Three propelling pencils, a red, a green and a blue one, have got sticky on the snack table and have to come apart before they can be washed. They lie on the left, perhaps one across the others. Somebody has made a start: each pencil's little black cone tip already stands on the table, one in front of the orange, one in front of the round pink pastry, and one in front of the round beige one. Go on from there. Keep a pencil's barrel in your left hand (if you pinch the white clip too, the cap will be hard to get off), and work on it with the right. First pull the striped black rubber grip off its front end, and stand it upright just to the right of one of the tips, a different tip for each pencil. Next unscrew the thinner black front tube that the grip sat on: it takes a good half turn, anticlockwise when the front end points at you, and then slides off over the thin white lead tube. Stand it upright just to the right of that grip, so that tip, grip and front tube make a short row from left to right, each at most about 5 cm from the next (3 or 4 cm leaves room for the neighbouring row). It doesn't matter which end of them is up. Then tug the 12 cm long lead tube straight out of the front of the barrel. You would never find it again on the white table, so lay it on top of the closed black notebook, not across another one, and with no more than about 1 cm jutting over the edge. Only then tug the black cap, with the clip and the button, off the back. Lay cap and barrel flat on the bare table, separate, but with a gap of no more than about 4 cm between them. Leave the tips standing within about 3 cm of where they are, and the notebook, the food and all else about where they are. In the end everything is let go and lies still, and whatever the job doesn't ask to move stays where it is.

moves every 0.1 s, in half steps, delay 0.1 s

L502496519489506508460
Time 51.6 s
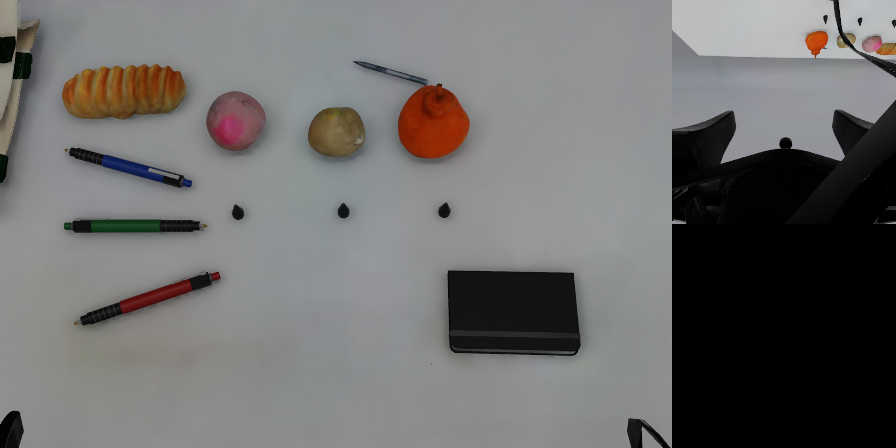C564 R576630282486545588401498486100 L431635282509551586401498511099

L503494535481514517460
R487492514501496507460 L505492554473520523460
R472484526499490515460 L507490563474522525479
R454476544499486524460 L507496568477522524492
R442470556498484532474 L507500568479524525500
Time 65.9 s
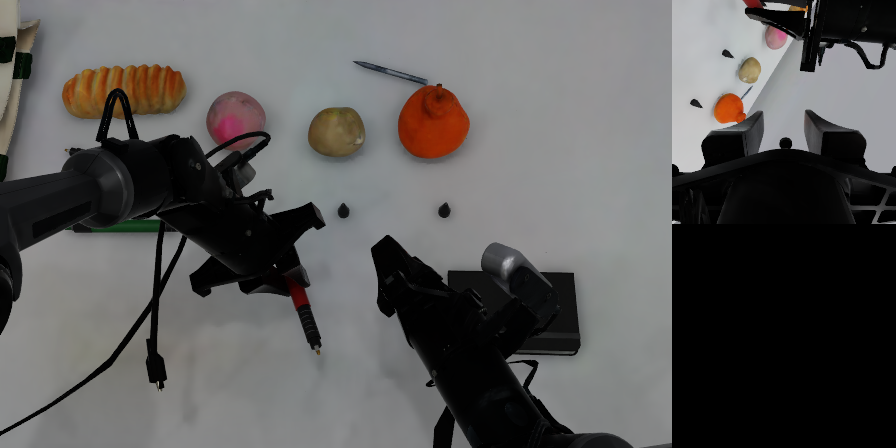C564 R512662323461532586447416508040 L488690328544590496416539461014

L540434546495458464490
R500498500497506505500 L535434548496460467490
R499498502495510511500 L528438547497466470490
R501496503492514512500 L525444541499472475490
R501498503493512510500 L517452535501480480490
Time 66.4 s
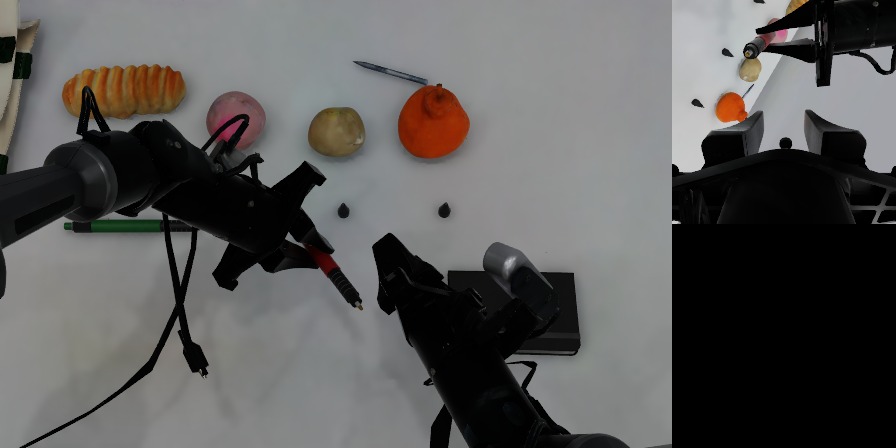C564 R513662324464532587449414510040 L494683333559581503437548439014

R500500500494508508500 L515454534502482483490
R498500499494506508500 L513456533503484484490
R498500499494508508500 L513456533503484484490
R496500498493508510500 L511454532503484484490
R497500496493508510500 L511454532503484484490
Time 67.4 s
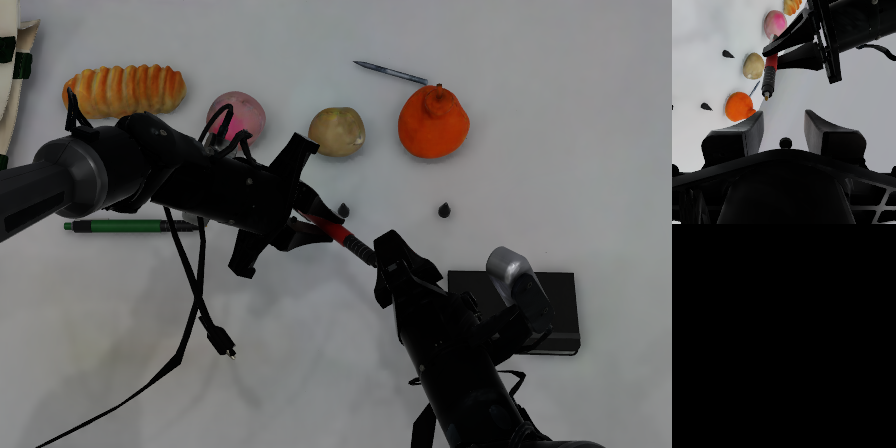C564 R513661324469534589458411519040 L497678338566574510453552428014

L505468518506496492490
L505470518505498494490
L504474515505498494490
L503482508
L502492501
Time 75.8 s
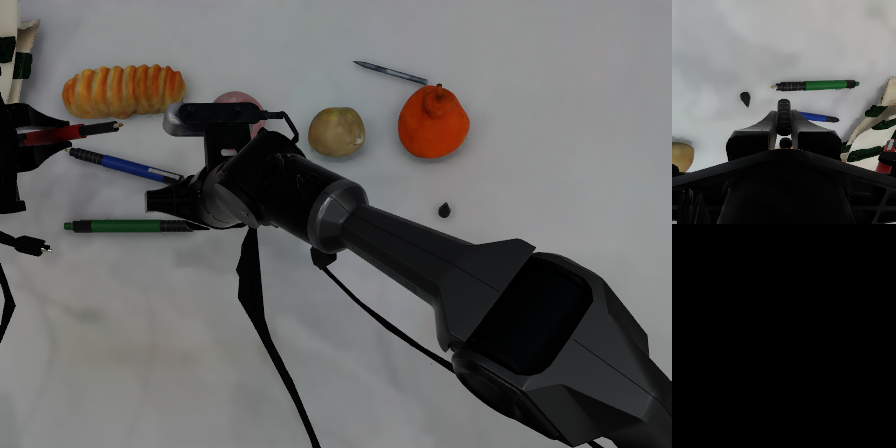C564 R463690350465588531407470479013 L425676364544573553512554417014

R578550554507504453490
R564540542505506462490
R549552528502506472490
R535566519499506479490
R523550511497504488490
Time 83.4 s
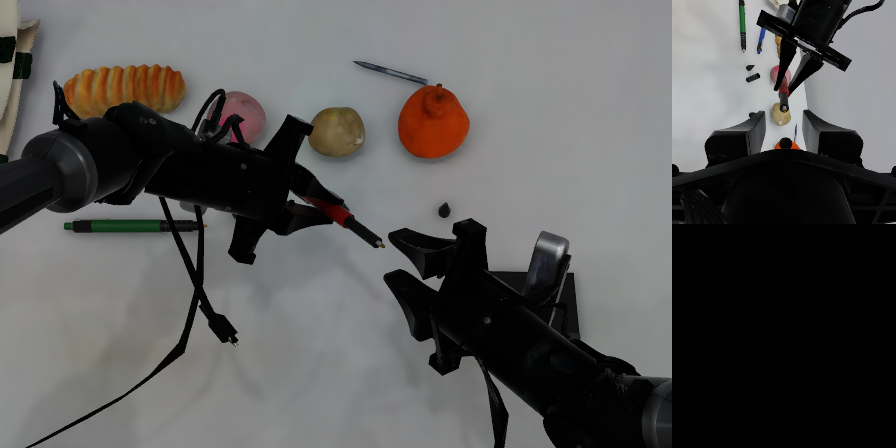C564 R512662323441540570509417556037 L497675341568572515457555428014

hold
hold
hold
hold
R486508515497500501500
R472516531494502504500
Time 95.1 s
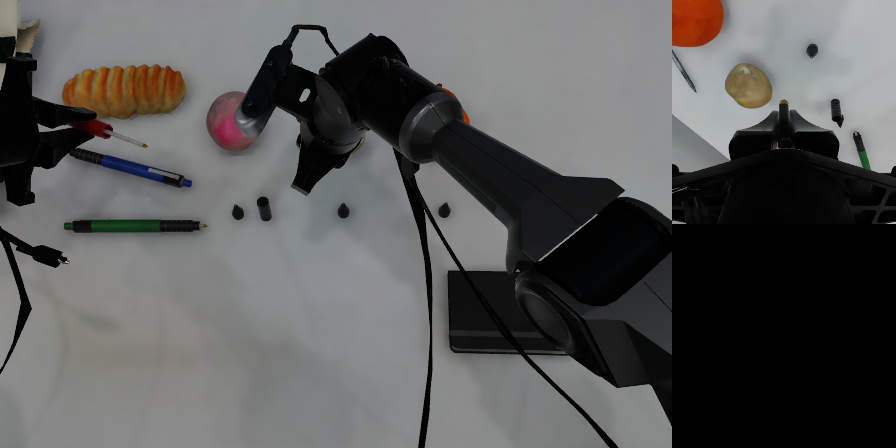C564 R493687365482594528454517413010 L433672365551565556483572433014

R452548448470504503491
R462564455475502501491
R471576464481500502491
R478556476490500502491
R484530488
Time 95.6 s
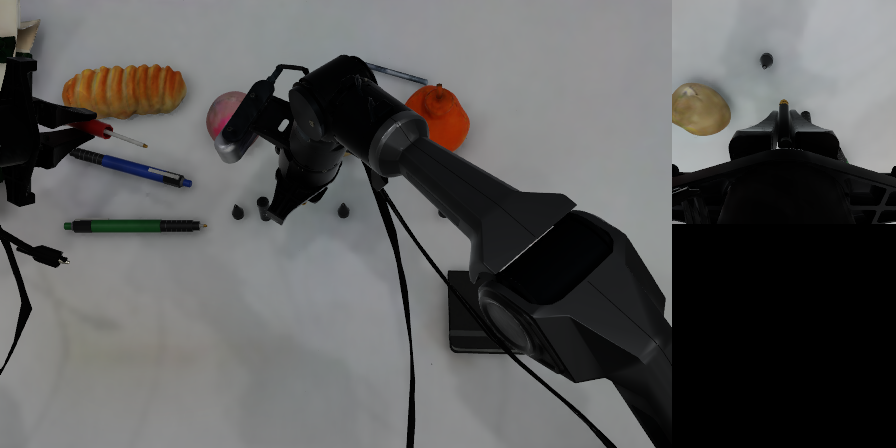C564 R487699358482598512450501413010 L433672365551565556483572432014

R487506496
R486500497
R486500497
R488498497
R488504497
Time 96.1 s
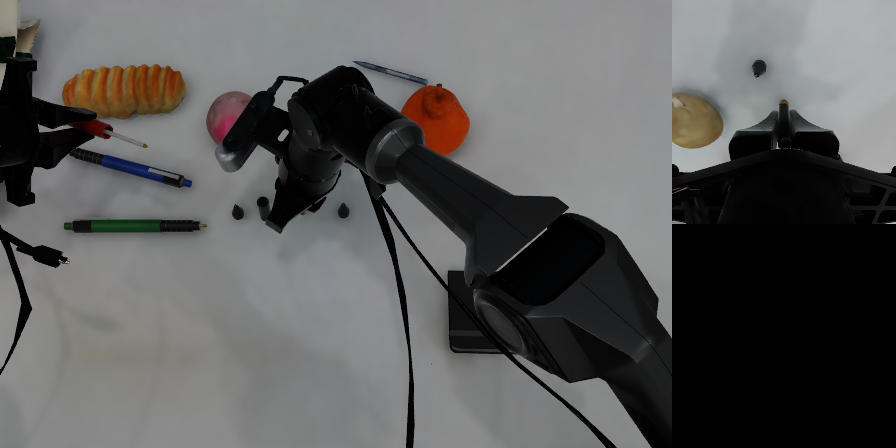C564 R487701357482598511450500414010 L433672365551565556483572433014

R492510498
R496514498
R501518498
R501516498
R502512496
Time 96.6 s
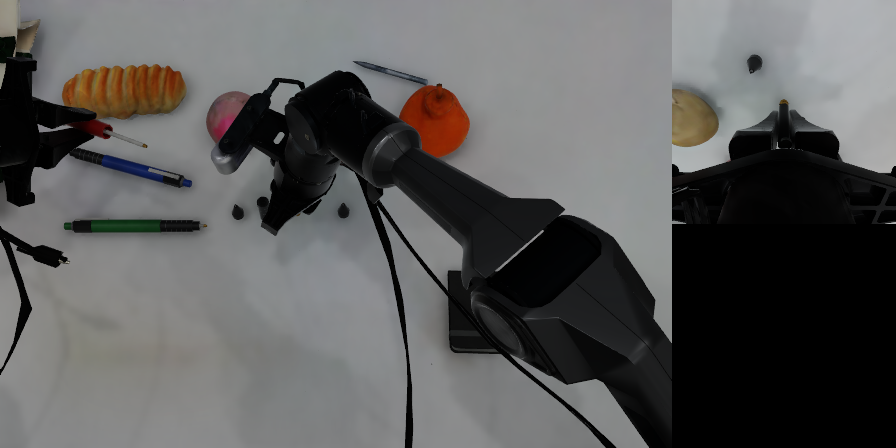C564 R485702357480597512450501414010 L433672365551565556483572432014

R502510496498498499515
R502510496498498499515
R502510496498498499511
R502508496
R504506497
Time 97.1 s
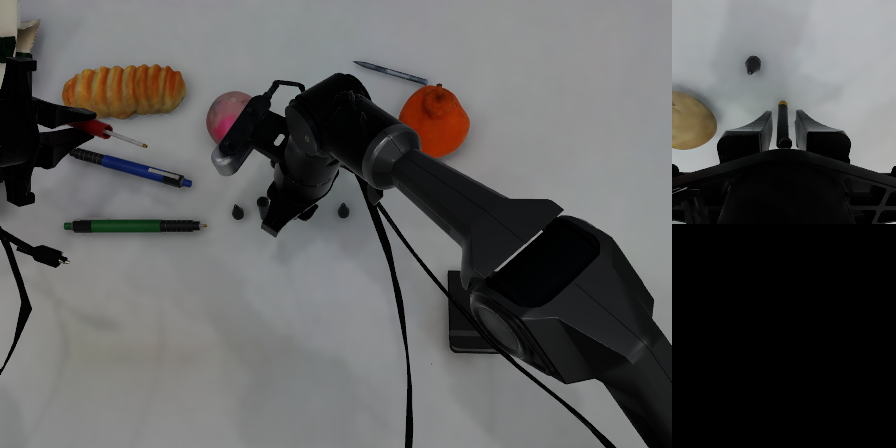C564 R485703357480597512450500413023 L433672365551565556483572432014

R503504499
R500476500
R500446500502500501500
R503420499503502504500
R502398501504502506500
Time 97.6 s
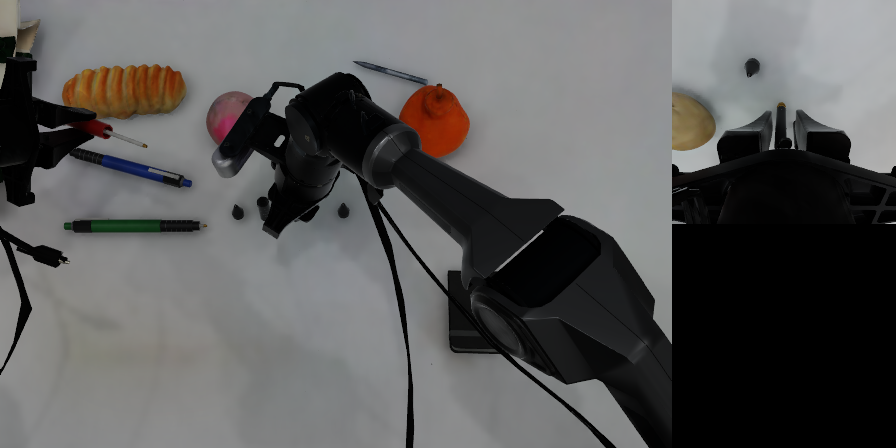C564 R485701356481598511451500413023 L433672365551565556483572432014

R504414502502504505500
R515422492497510507508 L521498499502506501490
R526422484490518511508 L540496500504512502490
R529422481489520513505 L547496499504514502490
R530424479489524514500 L567494495506522501490
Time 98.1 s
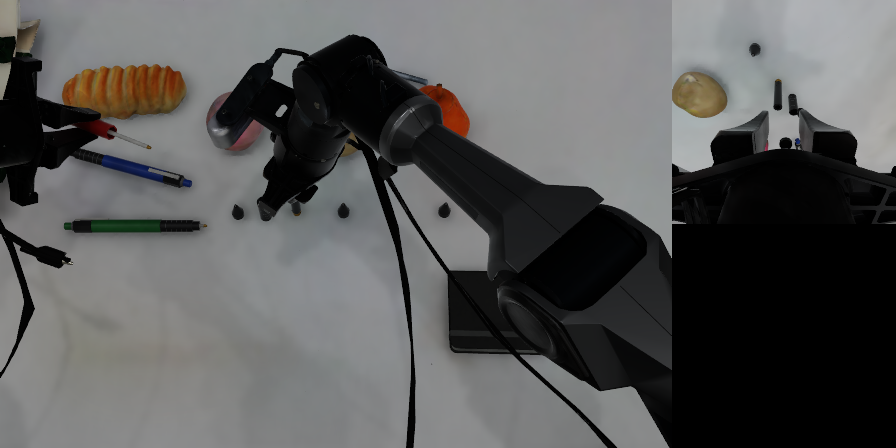C564 R486685355476596511448497415030 L435672365552565556481572434014

R533432474488524516500 L582492491508526502490
R535436470486526515500 L593490487508530502490
R527450482491522514500 L577492488506524501490
R527452482491522514500 L574492485506524501490
R529452476491524514500 L580490481507526499490
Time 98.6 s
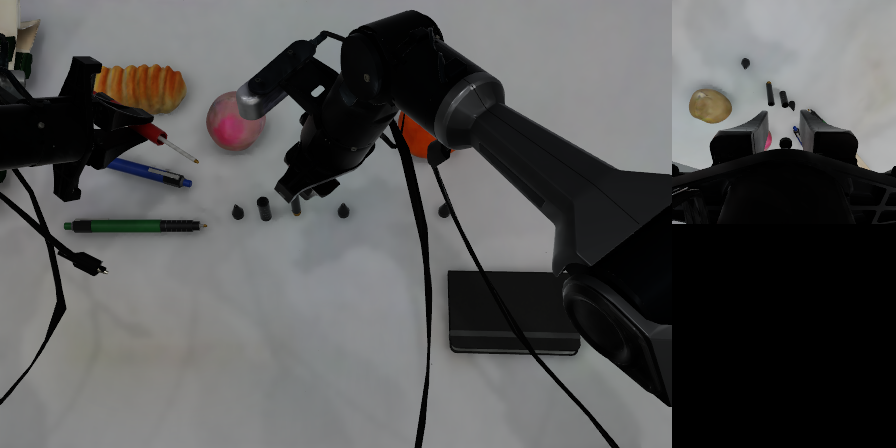C564 R492674349469595507437485424031 L449671364558564550469575441014

R535448470489526514500 L594490476509530500490
R528456478491522514500 L577490479507524499490
R527458476493522514500 L579490474507526499490
R532460471491524514500 L581490470507526499490
R537458465490526515500 L592488467507530499490
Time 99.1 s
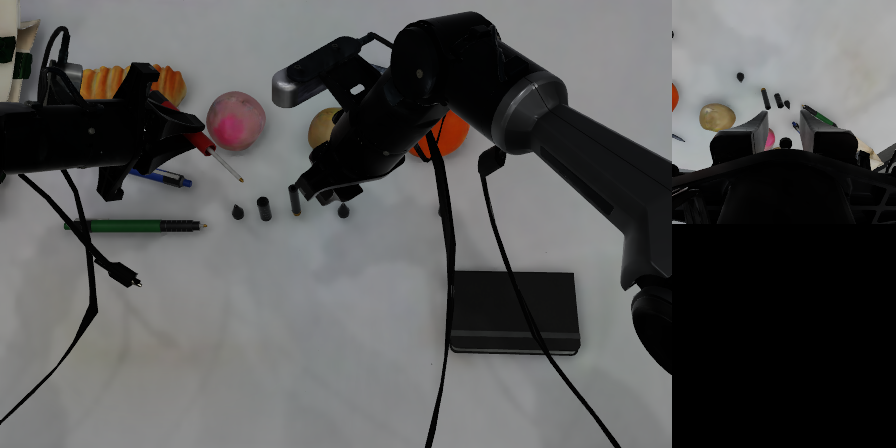C564 R498667343462593505428474435031 L463670361565562544459577451014

R530462475492522512500 L575490470505526498490
R528464474492522512500 L574488467508526497490
R531466468491524514500 L577488464508526497490
R537466460489526514500 L588488456510530498490
R530470470492522512500 L574490462507526499490
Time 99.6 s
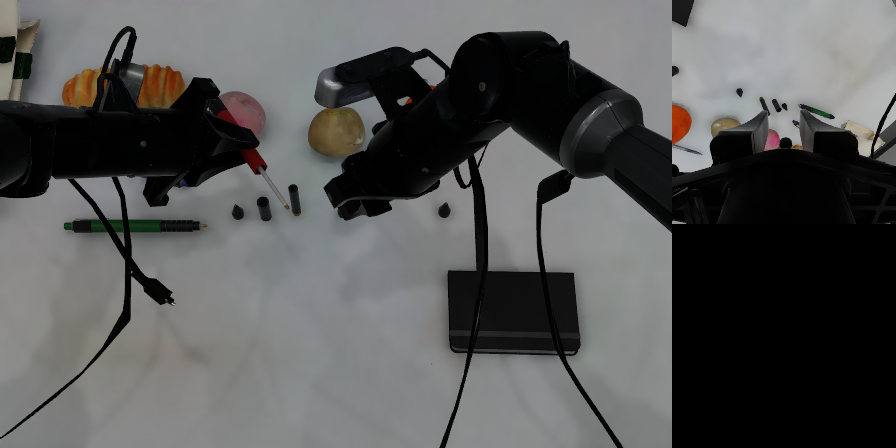C564 R504661335456590505422465448031 L478669355571561536451579462014

R530474470492522512500 L571490459508526497490
R532476467492524512500 L573488455508526497490
R538476458489528513500 L583486447508530497490
R530478470492522512500 L569488454506526496490
R528484469492522512500 L566488452506526496490
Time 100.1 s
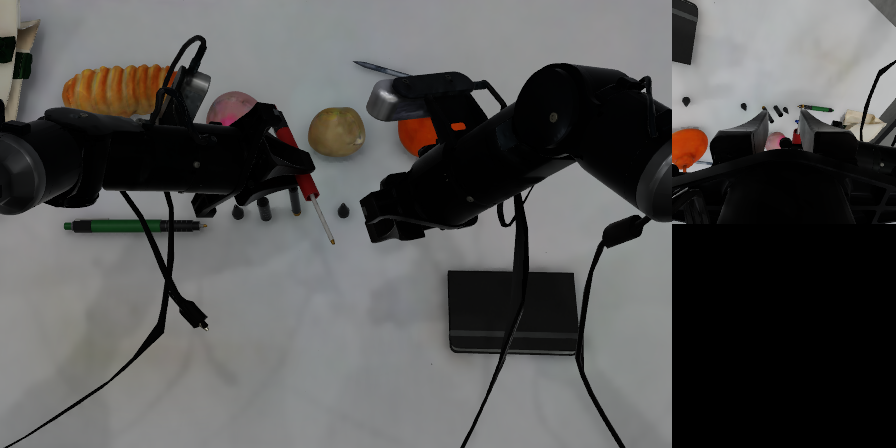C564 R511657327451587506418456463031 L492668348576559527446580476014

R526488468492522512500 L564488451506524496490
R527492467492524512500 L563490448506524496490
R523492471493520510500 L556490454506522496490
R519490480494516508500 L544492464504518495490
R511498487496512505500 L535492468504516497490
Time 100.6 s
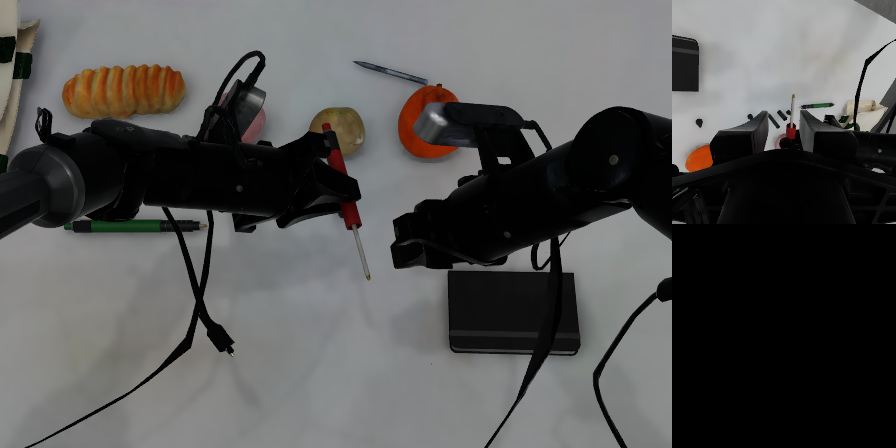C564 R515656320446584508417449476031 L502667340579558519443581488014

R503504493498510504500 L532492471502514496490
R500510496498510504500 L529492472502512496490
R495508496498508504500 L526492475502512496490
R495506496498506504500 L523494476500512496490
R494506495 L523494476500510496490
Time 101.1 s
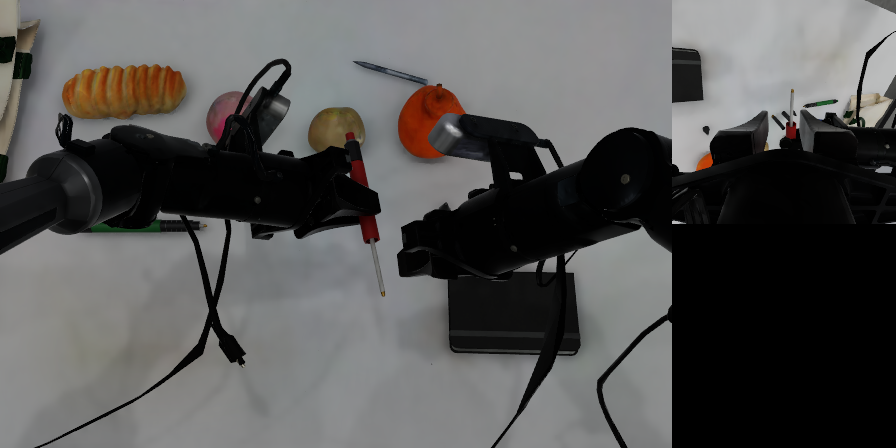C564 R516657318445583510417447482031 L507666336580557515443582493014

R495508493499504502500 L523494476500510496490
R496506494 L522494477499510497490
R497504496 L516494481499508497490
L511494486499506497490
L510496489
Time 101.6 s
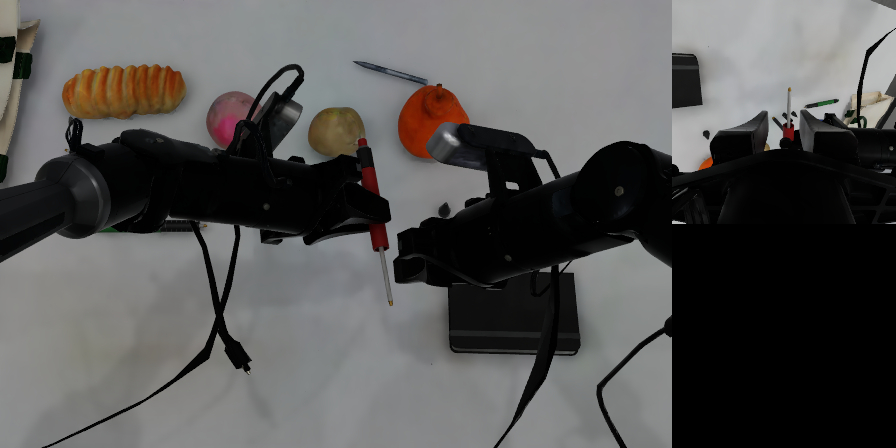C564 R516659318445583511417446484031 L509666334581557514443582495014

L510496489
L511496487
L510496489
L507496490
L505496494
L504498497
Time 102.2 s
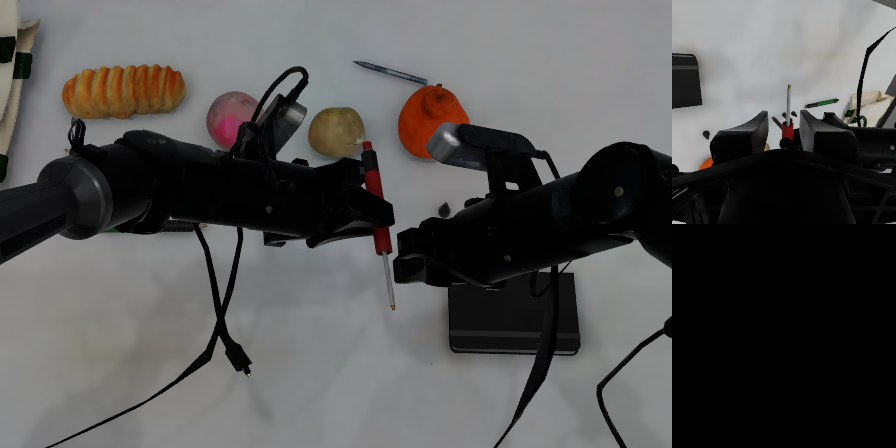C564 R516659318445583511417446485031 L510665333582556512444583496014

hold
hold
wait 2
R487512500499502502500
R475528501
R467540504
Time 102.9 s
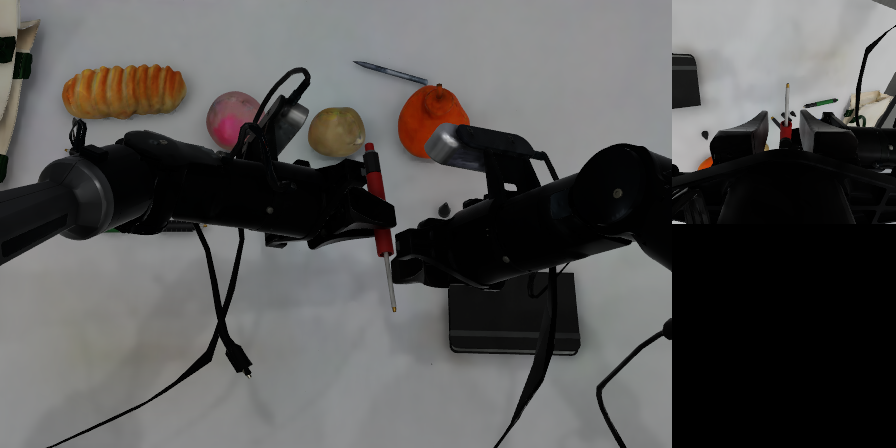C564 R514659317444582511417446485031 L510665333582556511444583496014

R468550507
R477542507
R486532506
R494520504
R498514504
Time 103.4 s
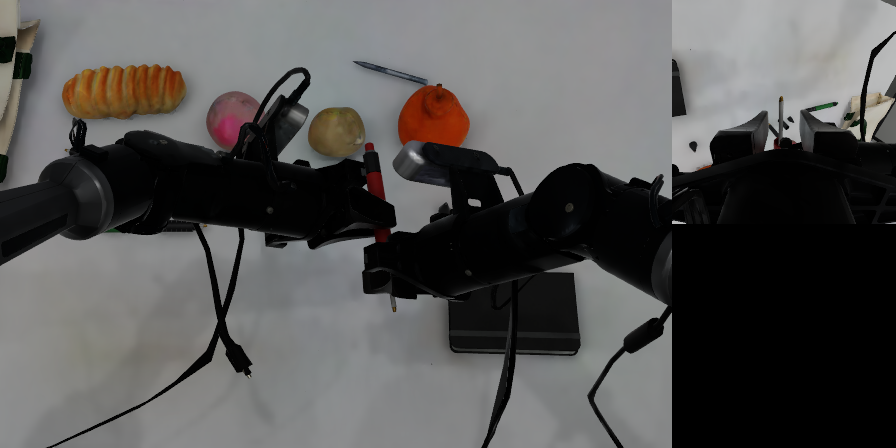C564 R509666318443582511418445485031 L510665333582556511444583496014

R499510502
R502510501
R502510501496502498468
R502510501496502498468
R500508500498500499483
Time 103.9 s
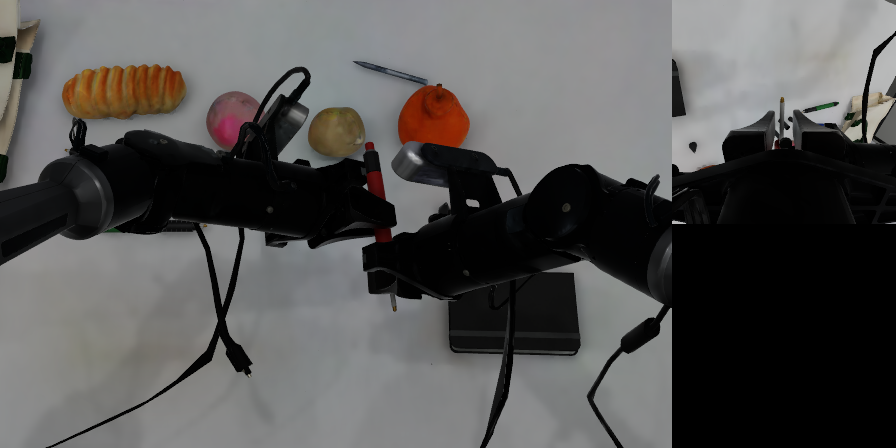C564 R509666318444582511418445485010 L510665333582556511444583496014

hold
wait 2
R502506483495498497497
R501510465488498497497
R503514453482500496497
R505516440478500496497
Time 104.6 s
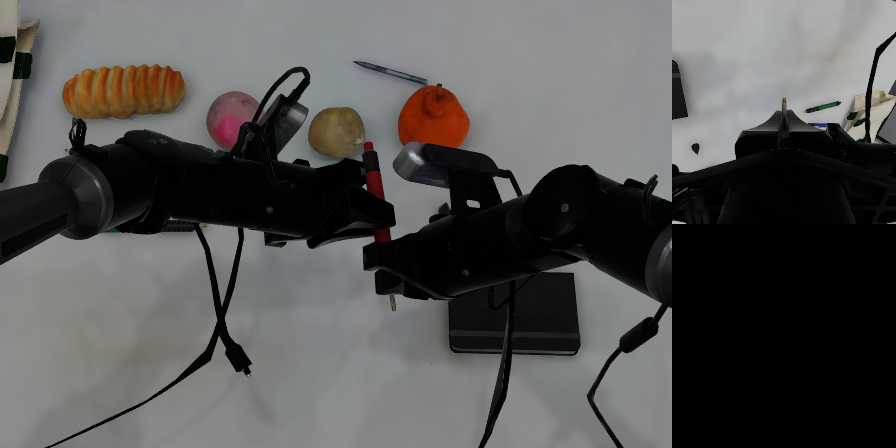C564 R509667318444582511417445487003 L510665333582556511444583496014

R506514443480498495497
R504514451482498496497 L499496506
R502512454484496497497 L497494512
R501514456484496497497 L497496512
R501514456486496497497 L497496512
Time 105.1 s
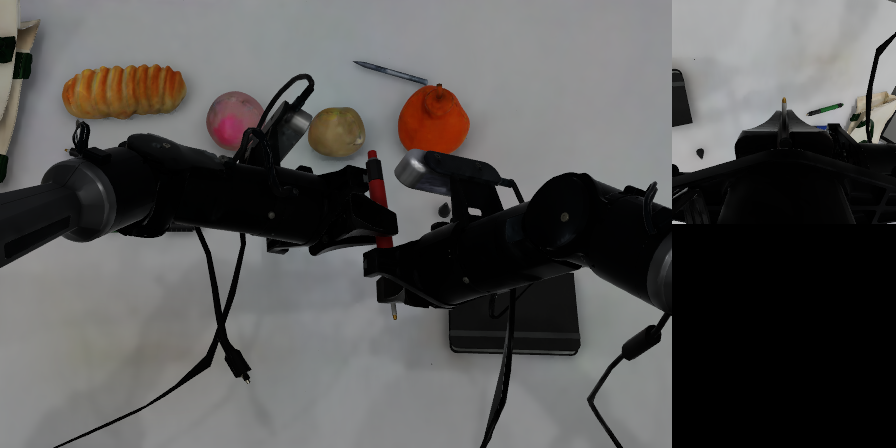C564 R509667316445583510417446489003 L511666331582556509444583496014

R501512456486496497497 L497496510
R504514442484494497497 L497496510
R506514438486496497497 L499494506
R506514432487496498497 L497494510
R508510446492498498497 L500494504
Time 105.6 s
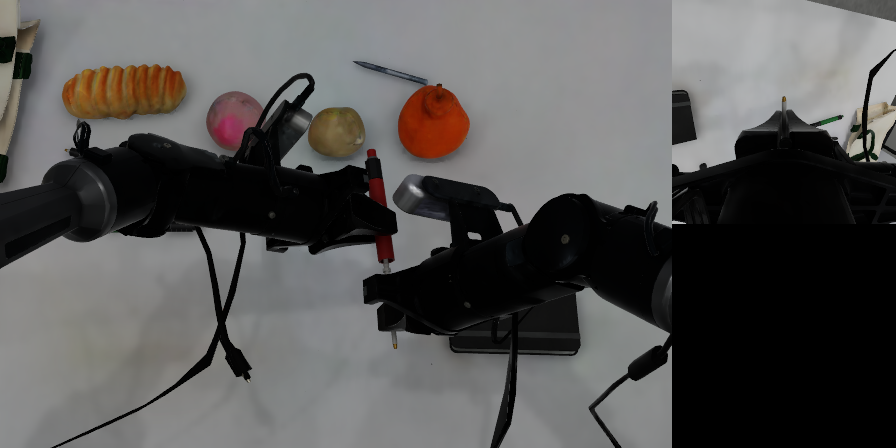C564 R510669308446584504416446491003 L510666332582557510443582497014

R506502470 L501496498
R506500487 L503496495
R502490505507508503497 L500506487
R496480518513508506497 L499514484495504502490
R496478522513508506497 L498516486496504503490
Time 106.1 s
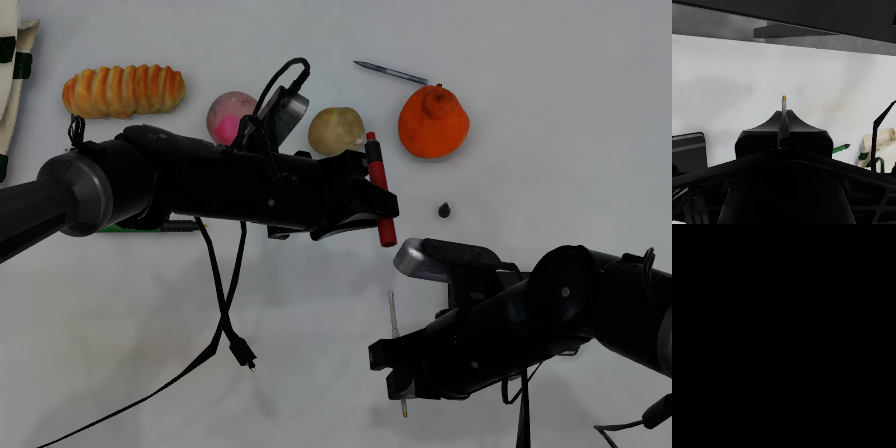C564 R511673295449586494415448492003 L511663334583555513445584497014

R496480522513508506497 L497516488496504503490
R496480522513508506497 L496514489
R494480526514508507497 L497512492
R493480532514508507497 L498510495
R492480539514510507497 L499506497
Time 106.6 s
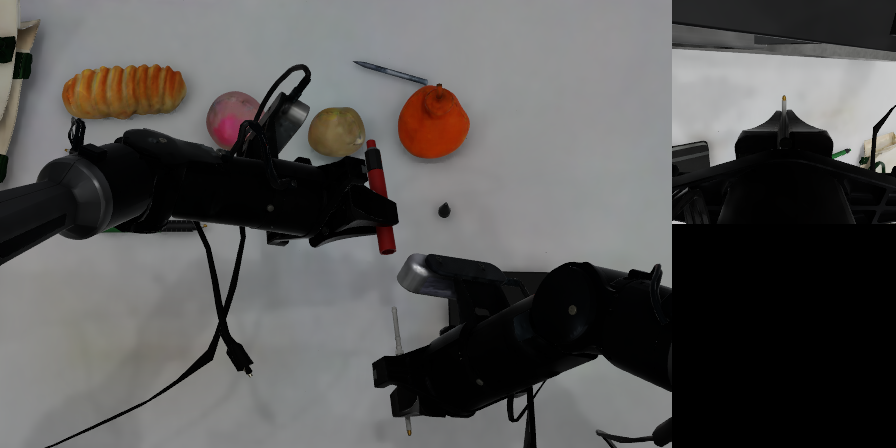C564 R512673291449586492415448493003 L511664333583555511445583497014

R492480543516510508497 L500506500
R492480543517508506497 L500504500
R492478543517508506497
R493482537513506504497
R495486529509504504497
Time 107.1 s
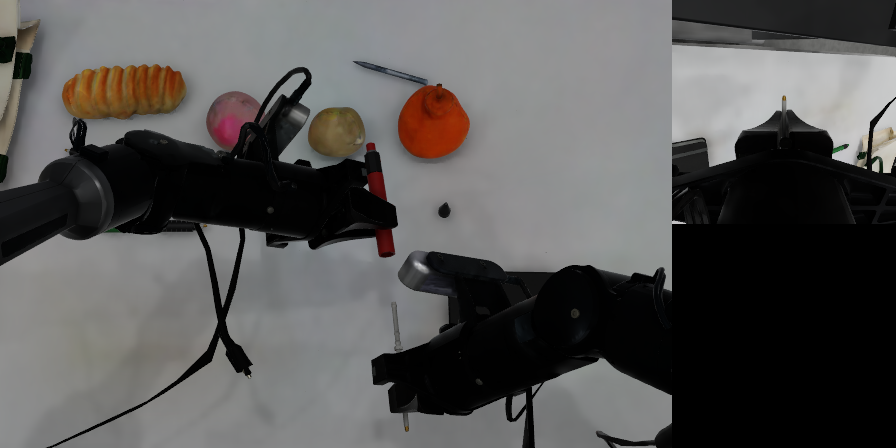C564 R511672293448585496415447493003 L510665333582556511444583497014

R498490519505502503497
R500496509
hold
hold
hold
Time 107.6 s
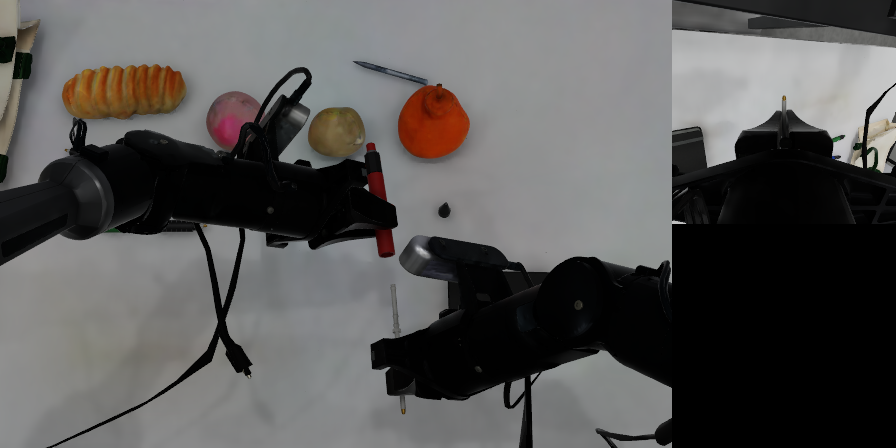C564 R511670296446584499416447493003 L510665333582556511444583497014

hold
R507508512509488495497 L486502515508500502490
R517516524517474488497 L472504531516502503490
R525524532521466484497 L452508548524504505490
R532532531520462481497 L441508558530506506490
R524528518512470484497 L454504544527506504490
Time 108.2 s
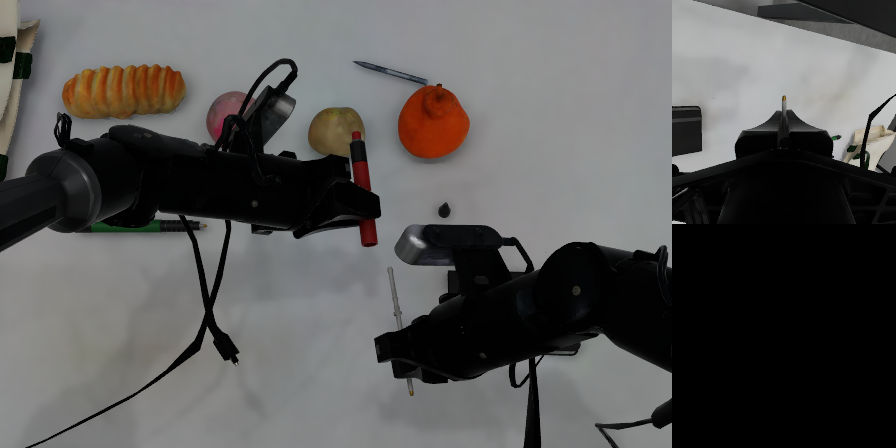C564 R513671301450586502416451478003 L505666337581556514443582505014

R526528519511468483497 L459502538524506505490
R530530521511464481497 L461500534522506504490
R538534527515458478497 L474498525514504503490
R541536529515456478497 L486498515509502500490
R544536528513454477497 L497496507
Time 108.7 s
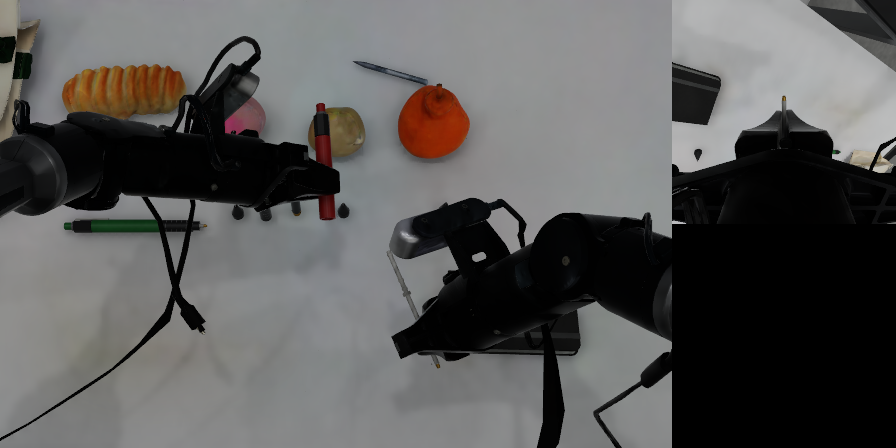C564 R518675308459591502419465453003 L497668344580557520440578518014

R546536529513454477497 L503496504
R547534527511454477497 L504494502
R549534528511454477497 L503494504
R550534529510454476497 L503494504
R553534528508454475497 L503496504
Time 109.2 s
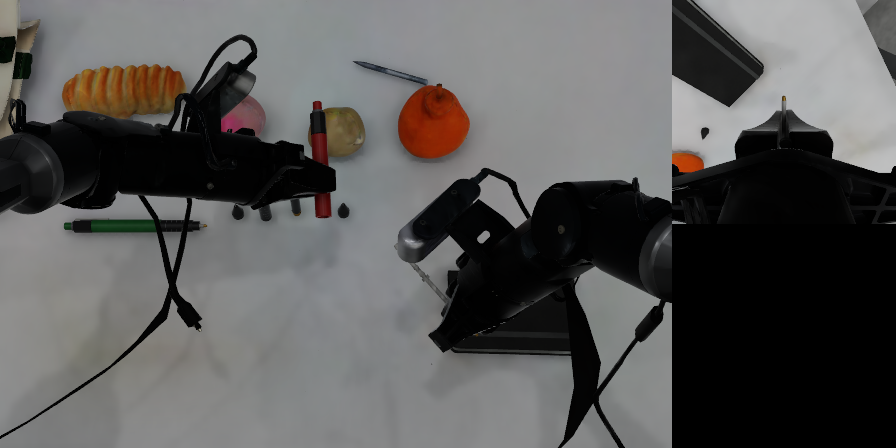C564 R527681315471596503434482427003 L496668345580556520440578519014

R558534528505454476497 L502496501
R559534529505452476497
R560534527503452475497
R560534527501452474497
R563536526499452475497
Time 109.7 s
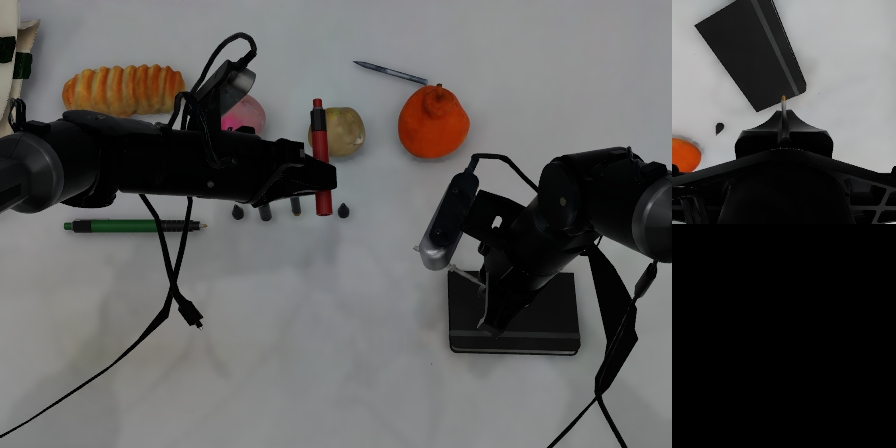C564 R537686323484599502459496409003 L496667345580556521441578519014

R565538527499454475497
R568546524499454475497
R568554524497454474497
R554570517496464480497
R538582509495474487497
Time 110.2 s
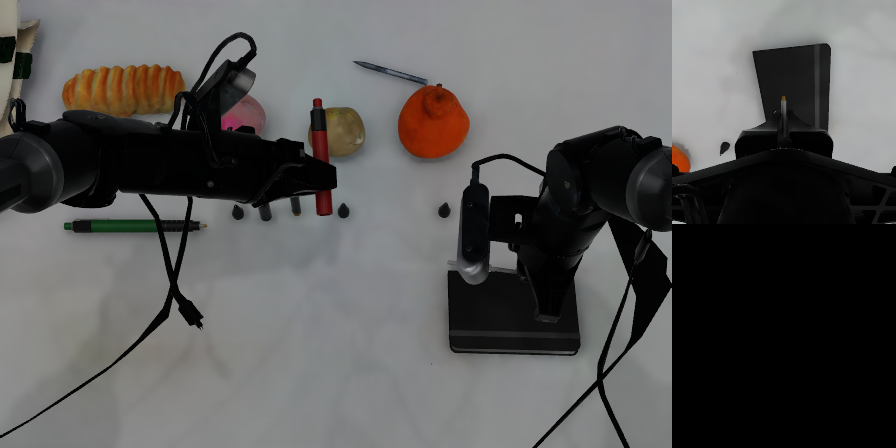C564 R549694329499600501489500401003 L496667345580556521441578519014

R521560503497486492497
R510536498497494496497
R505516494
R506512492
R506516492
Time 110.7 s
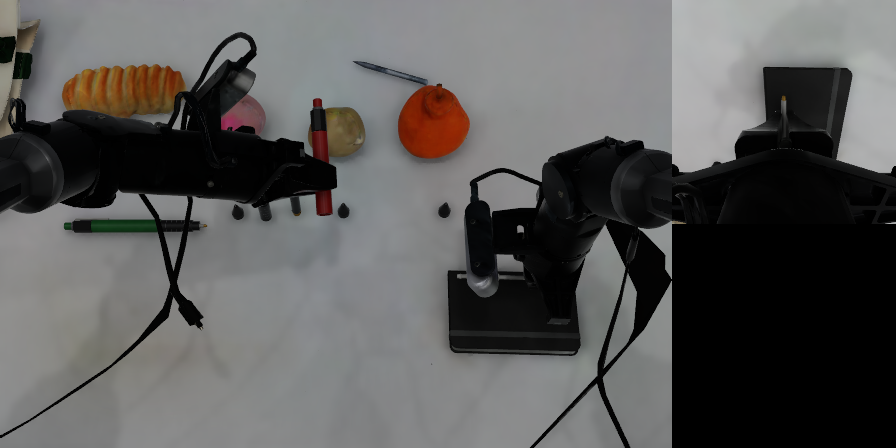C564 R552701331502600501497501400003 L496667345580556521441578519014

R505520489
R504522491
R504522491
R505518489
R505514489
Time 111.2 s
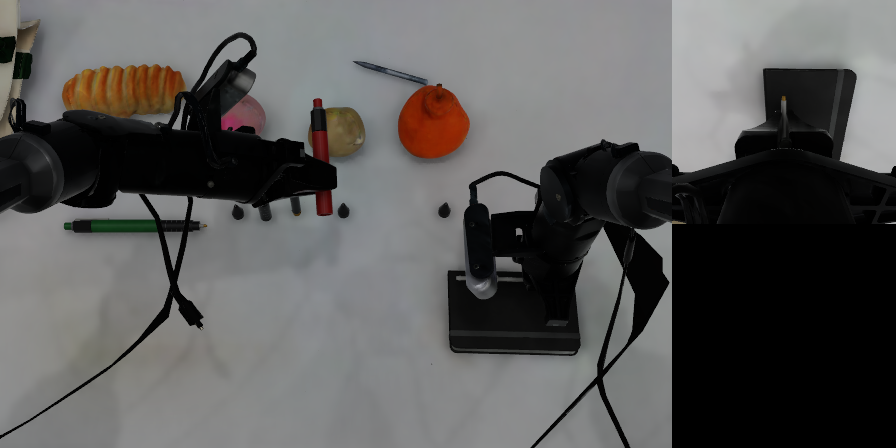C564 R552703331502600501497501400003 L496667345580556521441578519014

R505510489496498498514
R505510489496498498511
R505510489496500498507
R506510487
R505508489
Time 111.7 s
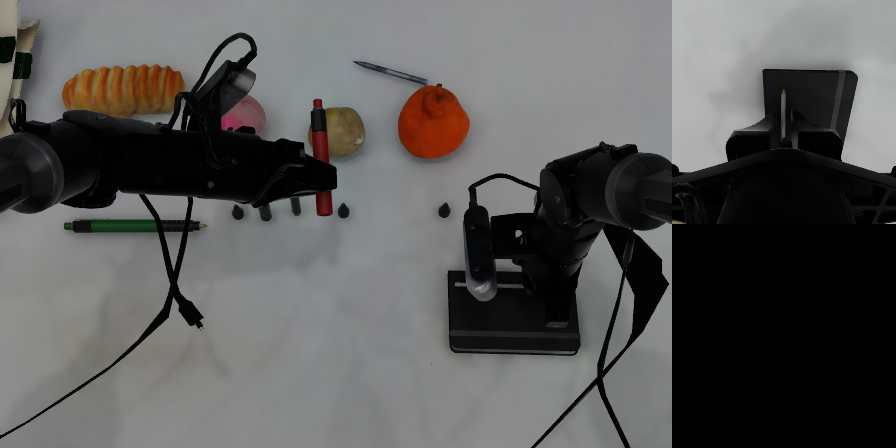C564 R552704331502600500498500400013 L496667345580556520441578519014

R503504495
R498474499
R497446501502504501500
R482426505505516507526
R469416509509530513526
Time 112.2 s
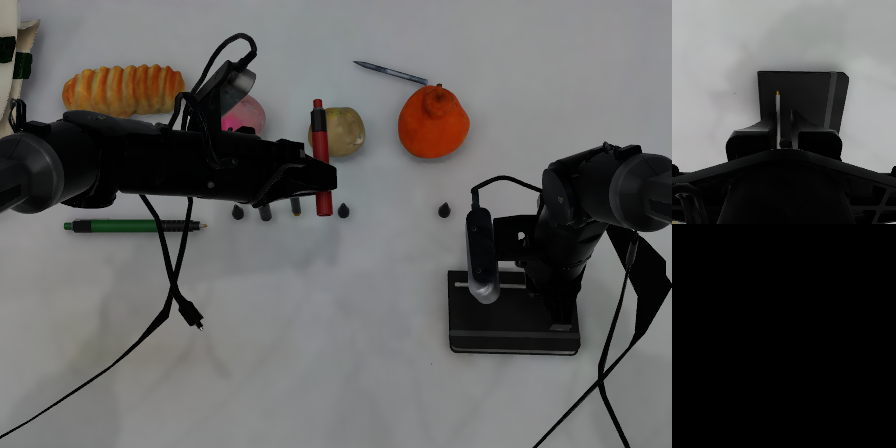C564 R553702330502600500497500400019 L496667345580556520441578519014

R456424512511538519514
R450434511511544523500
R447444512510544525500
R446448511509544527500
R446452510509544527500
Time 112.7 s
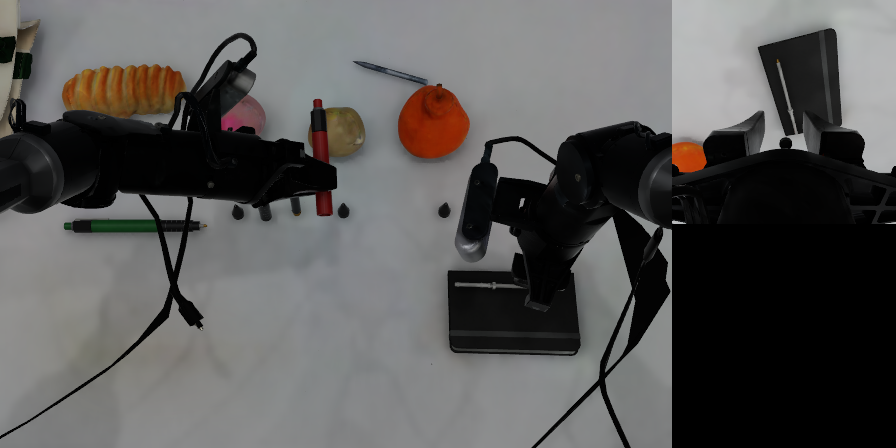C564 R547689332492599507470504405038 L496667345580556520441578519014

R448454510509544527500
R451454510508544529500
R453454510507544528500
R455454511507544528500
R455454511506544529500
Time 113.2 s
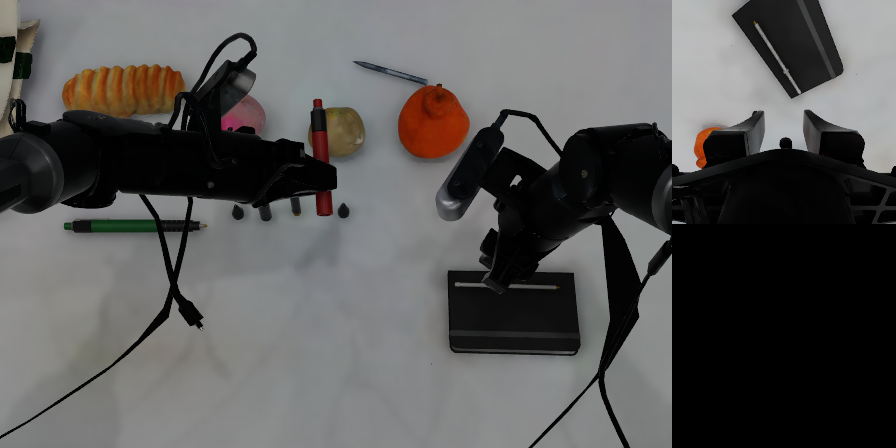C564 R538682334480597516443501418038 L496667345580556520441578519014

R457452510505542531500
R457450510505542531500
R460448509503542530500
R462448510503542530500
R464448509502542532500
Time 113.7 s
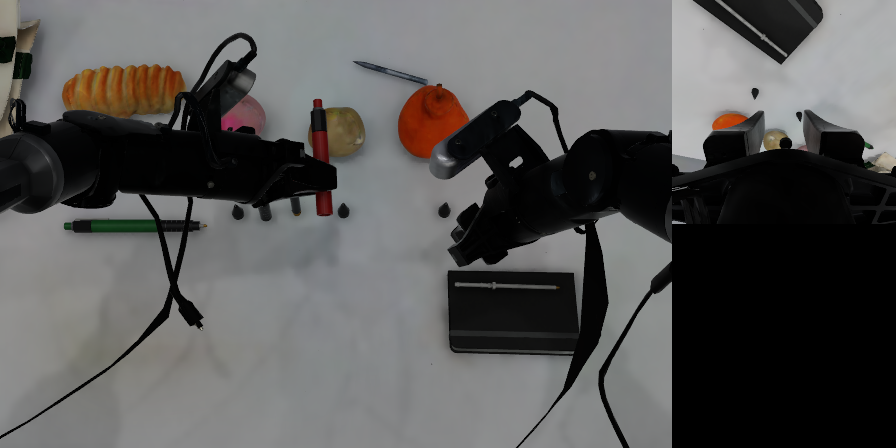C564 R532675336469592525422490438038 L496667345580556520441578519014

R464446509501540534500
R467446508500540533500 L517502488507510503490
R467444508500540533500 L534504476513522504490
R470444508499540535500 L546504465520532505490
R472446507499540535500 L550506460522534504490
